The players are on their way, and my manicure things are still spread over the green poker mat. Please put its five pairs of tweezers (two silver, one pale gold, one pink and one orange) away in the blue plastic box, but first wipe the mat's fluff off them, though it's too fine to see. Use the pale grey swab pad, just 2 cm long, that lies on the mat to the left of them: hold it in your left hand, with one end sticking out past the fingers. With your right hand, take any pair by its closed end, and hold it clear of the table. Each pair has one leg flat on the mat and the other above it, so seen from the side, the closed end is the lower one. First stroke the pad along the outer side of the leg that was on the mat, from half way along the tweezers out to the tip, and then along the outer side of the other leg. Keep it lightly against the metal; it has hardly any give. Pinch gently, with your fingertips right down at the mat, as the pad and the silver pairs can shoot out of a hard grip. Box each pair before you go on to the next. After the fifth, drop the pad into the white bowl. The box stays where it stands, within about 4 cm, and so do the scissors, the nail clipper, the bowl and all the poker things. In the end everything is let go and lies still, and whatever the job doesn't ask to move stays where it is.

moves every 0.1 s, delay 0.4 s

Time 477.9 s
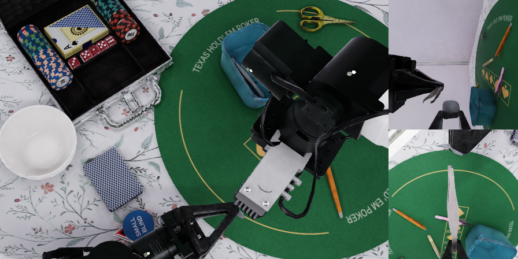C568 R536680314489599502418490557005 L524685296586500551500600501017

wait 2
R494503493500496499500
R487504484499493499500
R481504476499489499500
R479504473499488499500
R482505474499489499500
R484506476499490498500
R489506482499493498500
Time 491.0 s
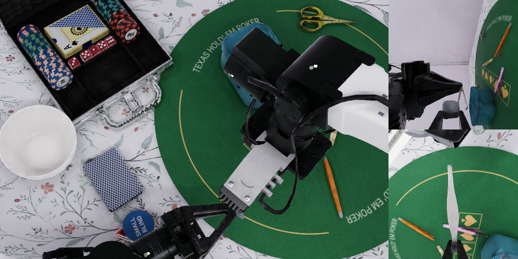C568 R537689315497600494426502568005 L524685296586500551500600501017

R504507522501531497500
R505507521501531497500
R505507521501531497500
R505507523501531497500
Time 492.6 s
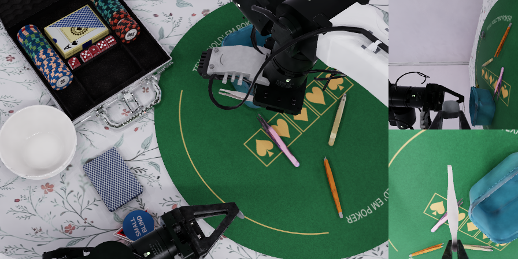C568 R538693340496600501522500597005 L524685296586500551500600501017

R509508519500531497500
R509508519500531497500
R509508519500532497500
R509508519500532497500
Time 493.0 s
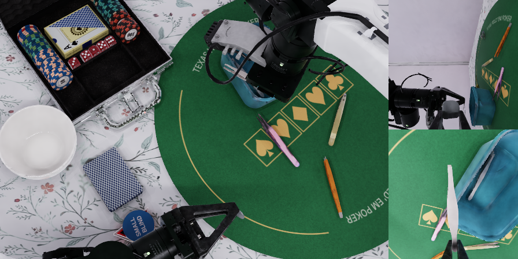C568 R539694347496600503551500586005 L524685296586500551500600501017

R509509518500531497500
R509510517500530497500
R509519513499524496500
R509526510499519496500
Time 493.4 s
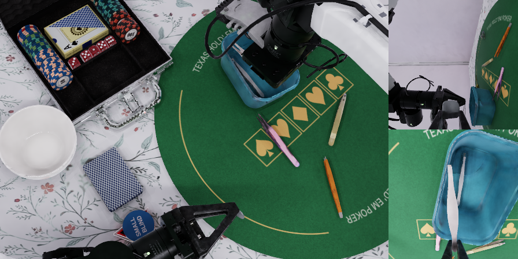C568 R540695353496600504573500569005 L524685296586500551500600501017

R508536505499513495500
R507542503500509494500
R507545502500506494500
R505545503500504494500
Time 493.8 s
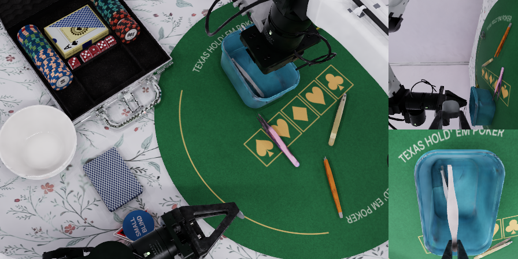C568 R540697358497600505587500549005 L524685296586500551500600501017

R504535504501503495500
R504527503502502496500
R505518501501502496500
R505513500501502496500
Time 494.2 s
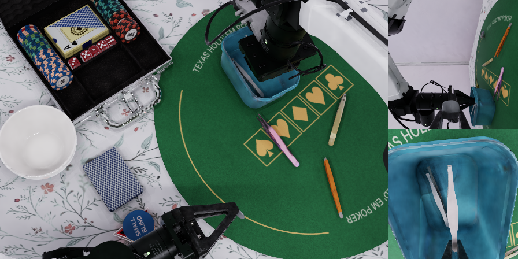C568 R542705358500600504590498543005 L524685296586500551500600501017

R505509500501502497500
R505510500501502497500
R506510499500502496514
R505509498500502496510
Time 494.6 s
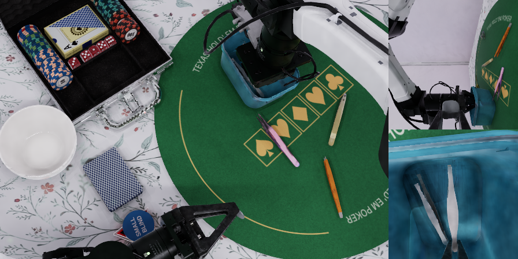C568 R542712359501600504591497542005 L524685296586500551500600501017

R505507498500501497506
R504507498
R502505498
hold
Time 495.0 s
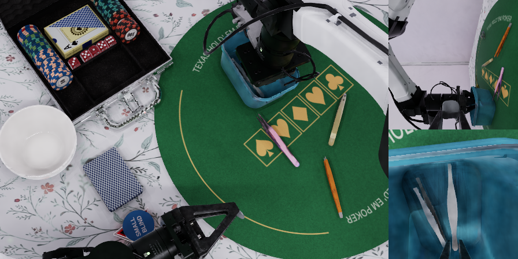C568 R542713359502600505591497541013 L524685296586500551500600501017

hold
R499494500
R500488499
R500471499499500501500
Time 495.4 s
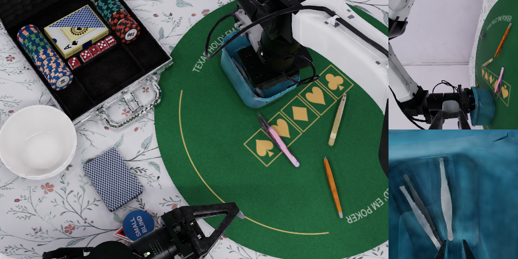C568 R543714359504600505591494540016 L524685296586500551500600501017

R499454500500500503500
R503444496501502504500
R508444489500505504500
R519455475498510504500
R527460469499516505500
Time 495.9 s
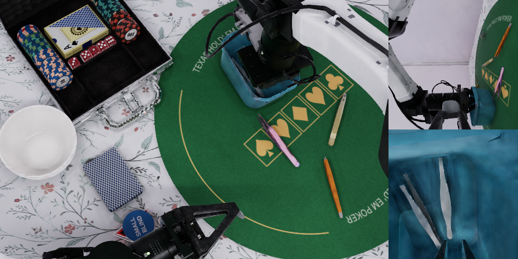C568 R543712359504600505591494540016 L524685296586500551500600501017

R526468471500515505500
R525475474502518506505
R522482477503519506505
R521488476502518506500
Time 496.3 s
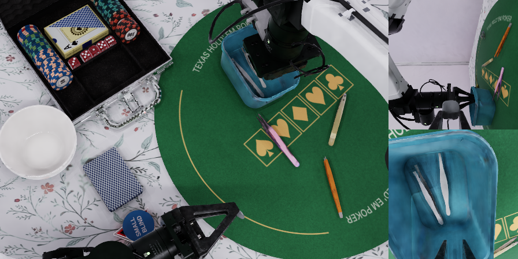C568 R545703356504600504593494536016 L524685296586500551500600501017

R521492478503521506500
R521497480504523507500
R518507482504525507500
R514511486503525506500
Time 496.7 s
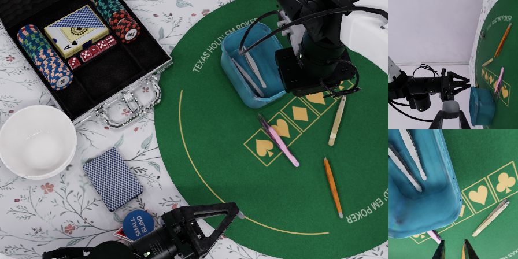C568 R556700345505600500598495520020 L524685296586500551500600501017

R507510495504521506500
R502508499505518506500
R501504500505515506500
R501501500505513506500
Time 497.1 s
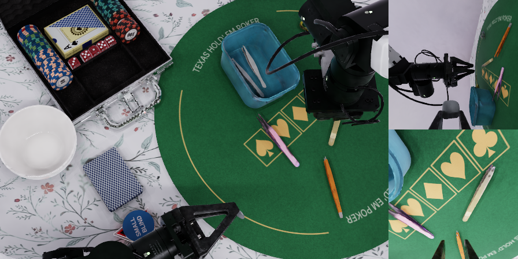C568 R565703336505600498600495499020 L524685296586500551500600501017

R501498500504511505500
R501497501504509505500
R500495501503508505500
R500495500503507505500
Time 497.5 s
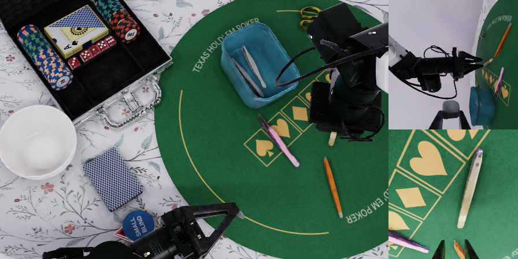C568 R567710334504600498598495482020 L524685296586500551500600501017

R500495500503507505500
R500496499503507504500
R499494500503505504500
R498492501503504504500
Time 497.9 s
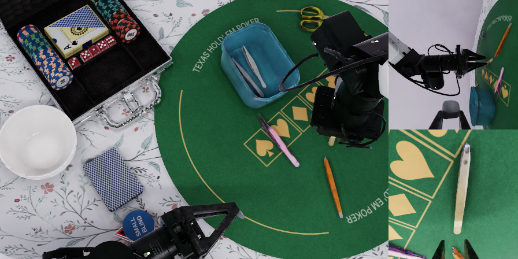C568 R569713333504600499597496475020 L524685296586500551500600501017

R497489502503502504500
R497488502503501504500
R498488502502501504500
R498489501502501504500
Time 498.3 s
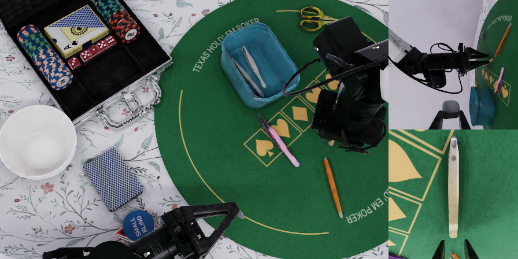C568 R570715332504600498595496469020 L524685296586500551500600501017

R498490501502501503500
R499494500
R499499498
R500502498
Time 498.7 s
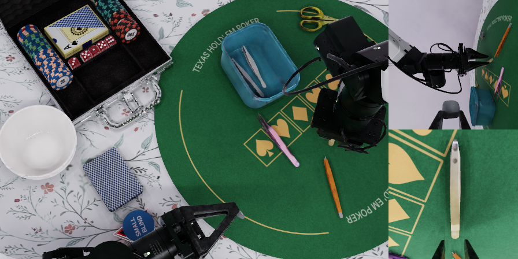C568 R569714332502600500595498468020 L524685296586500551500600501017

R501502498
R501502499
R501501499
R501501499
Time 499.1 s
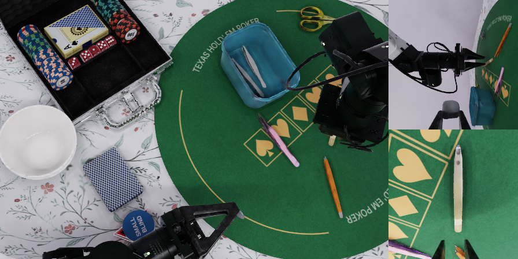C568 R569712333499600502594501467020 L524685296586500551500600501017

hold
R501501499
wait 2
R501507498
R502513498498500500500
R501516498
R500516501
R499516503
R498515503
R498513504
R498511503
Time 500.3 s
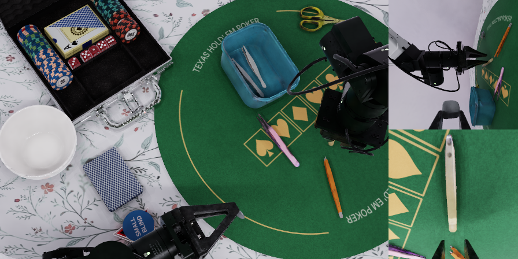C568 R570713331500600500594500467020 L524685296586500551500600501017

R498510503
R499510502
R499510502
R499510502
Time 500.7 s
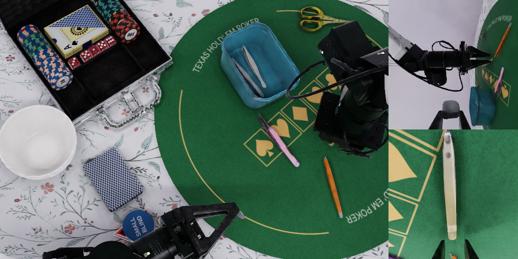C568 R570716331500600499594499467020 L524685296586500551500600501017

R499509502
R499508502
R499507501500499500495
R499507501500499500495
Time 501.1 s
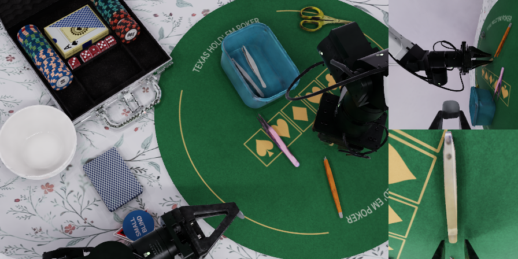C568 R570717331500600500594500467020 L524685296586500551500600501017

R499506501500499500495
R499504501500499500495
R499504501500499500495
R500504501500499500495
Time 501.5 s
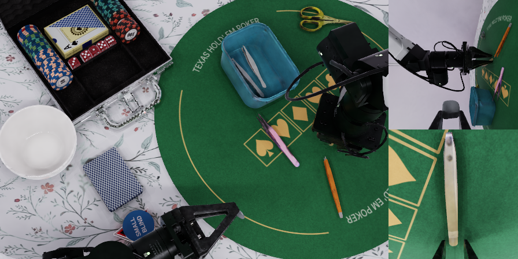C568 R570718332500600500594500467017 L524685296586500551500600501017

R500504500500499500495
R500504500500500500495
R500504500500500500495
R500504500500500500495
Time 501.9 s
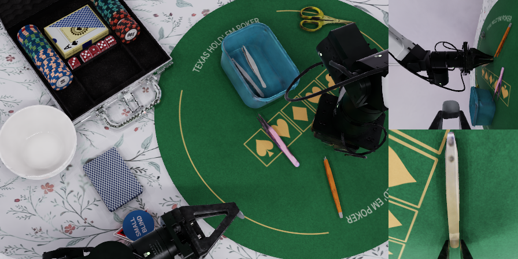C568 R569718332500600500594500467011 L524685296586500551500600501017

R499504500500499500495
R500504500500499500508
R499504500
R499502500
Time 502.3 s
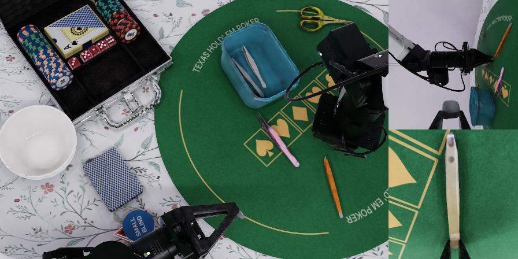C568 R570718332500600500594500467008 L524685296586500551500600501017

R500501500
R500498500
R500496500
R500490500500498500500
R500484500500496500500
R499479500500489500500
R499475501500483500500
R499471502501477501500
R498468504502474502500
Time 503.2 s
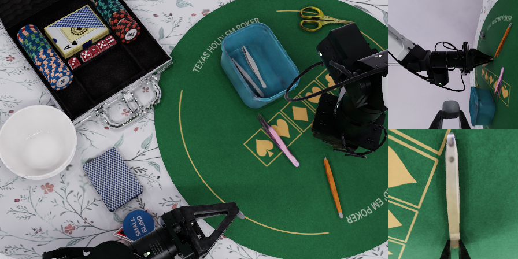C568 R570718332500600500594500467008 L524685296586500551500600501017

R498466505503472502500
R497464505504471503500
R497461506505470503500
R497460506505470504500
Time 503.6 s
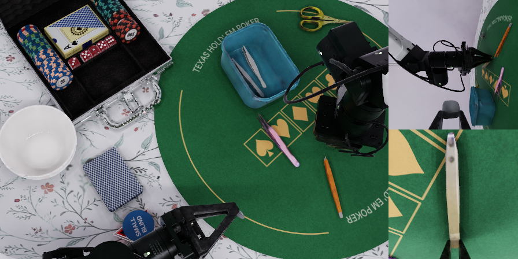C568 R570717331501600498598499478008 L524685296586500551500600501017

R497459506505470503500
R497460505505470503500
R498461504505469503500
R498461503505469503500
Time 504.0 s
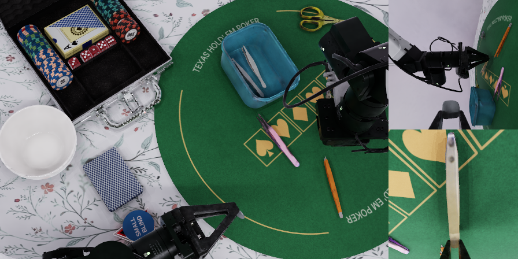C568 R570714331500600496600500507008 L524685296586500551500600501017

R498460504505469504500
R497460504505470504500
R496461503505470504500
R494462501505469504500
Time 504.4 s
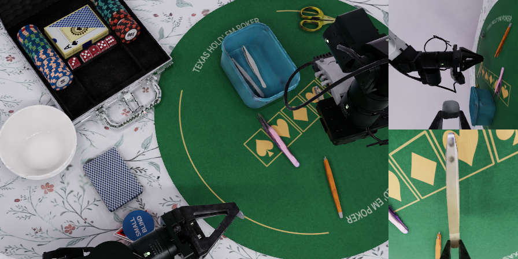C568 R570709332499600497594502534008 L524685296586500551500600501017

R490463499505469504500
R487464498505469504500
R484465497506469504500
R482466495506469504500
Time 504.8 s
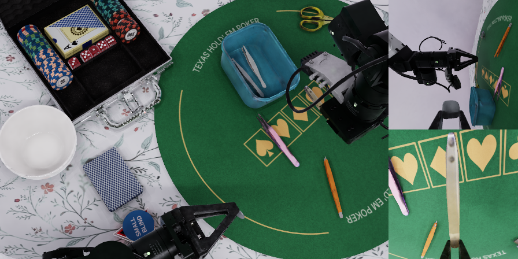C568 R570705333499600497581503558008 L524685296586500551500600501017

R479466494506468504500
R478465494506468504500
R479465495506469505500
R479465494506469505500
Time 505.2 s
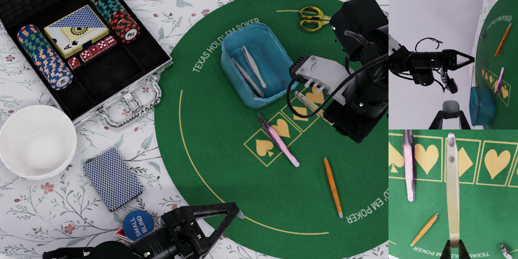C568 R569702332498600496563504577008 L524685296586500551500600501017

R480466494506469505500
R480465494506469505500
R479465493506468505500
R480465493506469505500
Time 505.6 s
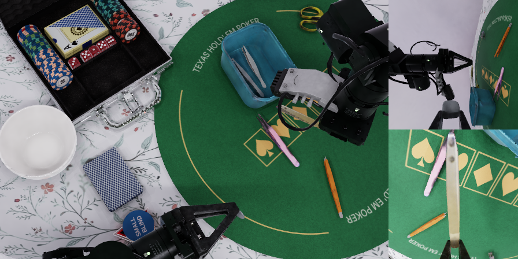C568 R565700331498600497542504591008 L524685296586500551500600501017

R480465492506469505500
R480466491506469505500
R480465491506469505500
R480465491506468505500
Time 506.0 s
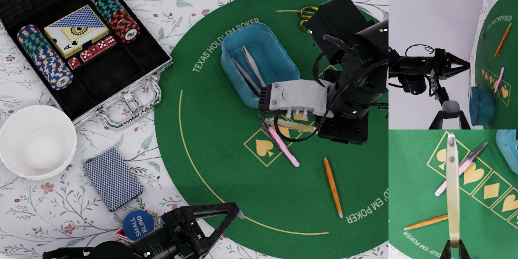C568 R560697330497600497513503599008 L524685296586500551500600501017

R480465491506468505500
R480465491505468505500
R480466490505469505500
R481466489505469505500
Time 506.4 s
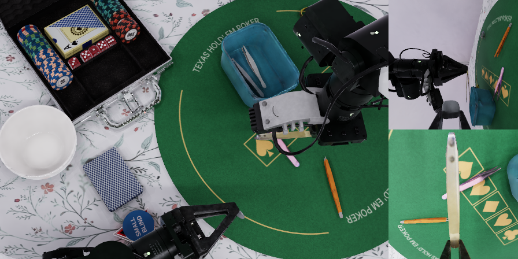C568 R556695329496600497489502599008 L524685296586500551500600501017

R481468488505469505500
R482469488505469504500
R481468488505469504500
R481468488505469504500
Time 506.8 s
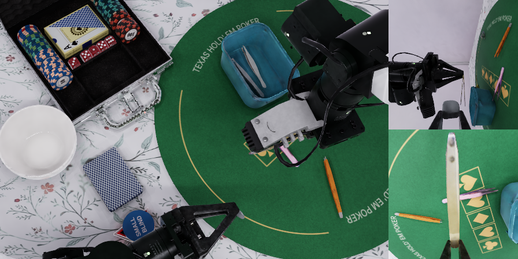C568 R551692328495600499461499592008 L524685296586500551500600501017

R482470485504472504500
R482472481503475504500
R487475483502483504500
R488476482502489504500
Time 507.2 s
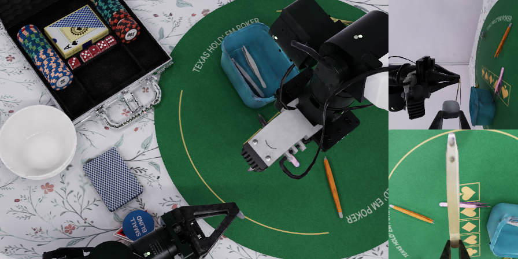C568 R546689326494600500435496576008 L524685296586500551500600501017

R490476483502493504500
R490476482502495504500
R491476481502496504500
R493476481502497504500
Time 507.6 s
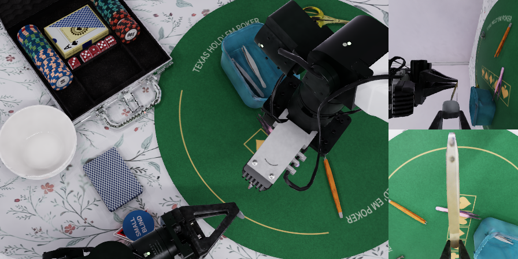C568 R542687323494600499421495561008 L524685296586500551500600501017

R495477484502498504500
R496479483501499503500
R497481482
R497483482
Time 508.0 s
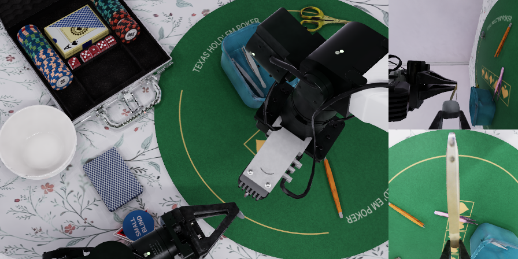C568 R540687320493600499419495558008 L524685296586500551500600501017

R499482484
R500482486501501503500
R501482488501501503500
R501482488501501503500
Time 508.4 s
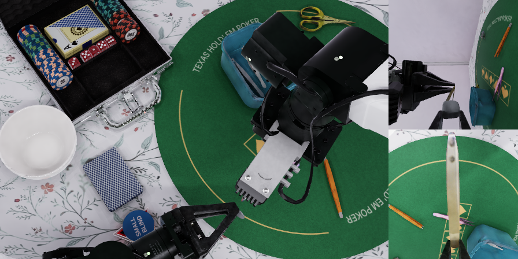C568 R538686318492600500417494556008 L524685296586500551500600501017

R500482490501501503500
R500482490501500503500
R500484490
R500489492
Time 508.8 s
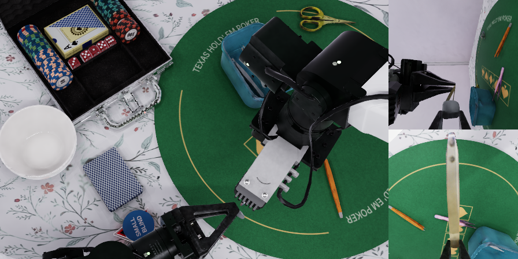C568 R538686317493600500417494556008 L524685296586500551500600501017

R500495496
hold
hold
R498501502
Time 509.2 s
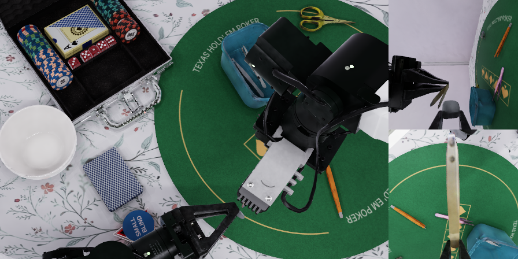C568 R538682315490599502418491556008 L524685296586500551500600501017

R498501503
R498501503
R498501503
R498501503
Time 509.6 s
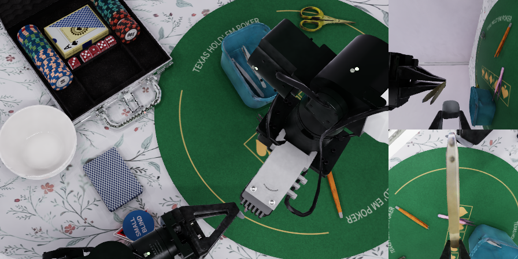C568 R538681314490600500418492556008 L524685296586500551500600501017

R498500503
R498501503
R499501502
R499502501
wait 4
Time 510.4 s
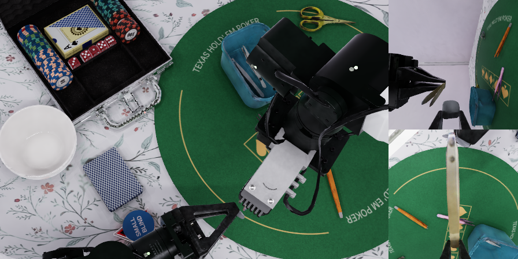C568 R538681314490599500418491556008 L524685296586500551500600501017

R497501495500498499500
R494503490499496499500
R485503480499492499500
R479502473500489499500
R477503469500487499500
R479503470500488499500
R486504478499492499500
R492505485499495498500
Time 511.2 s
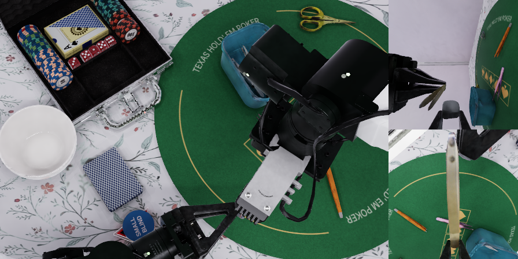C568 R536681312490600500416492554008 L524685296586500551500600501017

R497506492499497498500
R499506496
R501504499
R502504501499501499500
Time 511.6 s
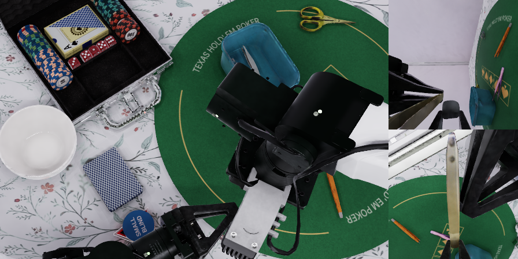C568 R528682302491600498409492541008 L524685296586500551500600501017

R504504504499502498500
R506505507499503498500
R508505511499505498500
R510504515500506499500
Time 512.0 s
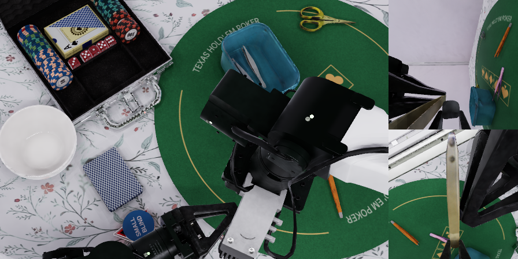C568 R528683301491600497408493539008 L524685296586500551500600501017

R512504518500507499500 L500497500
R513505519500508499500 L500497499
R514505518499507498500 L500497499
R514506517499507498500 L500497500
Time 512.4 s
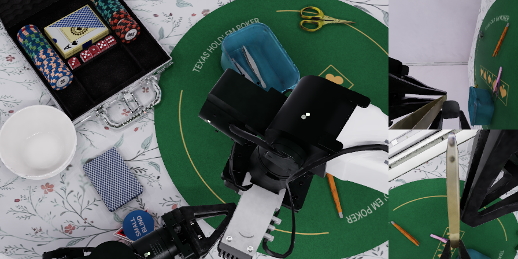C568 R528684301492600497408494540008 L524686296586501551499600500017

R515506516499507498500 L500497501
R514505516500507498500 L500497500
R515505516500507498500 L500497500
R515505515500507498500 L500498500
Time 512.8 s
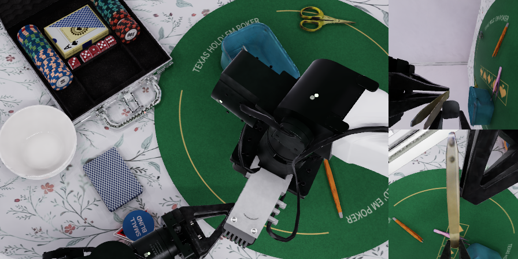C568 R531685307493600496412496547008 L524686296586501551499600500017

R516505515499507498500
R517505515500507498500
R517505512499507498500
R517505509499506498500
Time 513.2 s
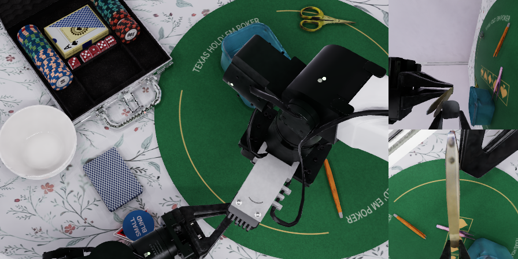C568 R535686311493600496415497552008 L524686296586500551499600500017

R516515503496504495500
R515526499493503492500 L500503500
R510529494492501492500 L501503500
R507528491493499492500 L501503500
